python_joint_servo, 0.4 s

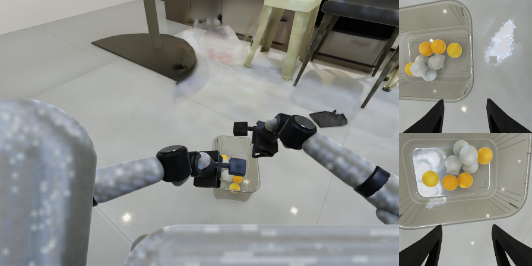R joints -11 43 -32 -125 -41 49 -74, 498 -135 213, 20 19 -96, 97 -16 17, 53. L joints -23 49 -63 -131 -23 45 -44, 386 2 206, 17 -41 -90, -96 14 -25, 45. Torso joints 17. Base. Camera 63 58 744, 69 0 -72, 0 -100 0
right.servo_j([-0.190, 0.746, -0.560, -2.175, -0.724, 0.864, -1.284])
right.gripper.move(0.053)
left.servo_j([-0.394, 0.852, -1.094, -2.287, -0.407, 0.778, -0.768])
left.gripper.move(0.045)
torso.move(0.017)
base.move(0.000, 0.000, 0.000)

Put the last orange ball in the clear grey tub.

right.servo_j([-0.180, 0.789, -0.559, -2.204, -0.692, 0.873, -1.259])
right.gripper.move(0.054)
left.servo_j([-0.385, 0.904, -1.079, -2.319, -0.403, 0.766, -0.746])
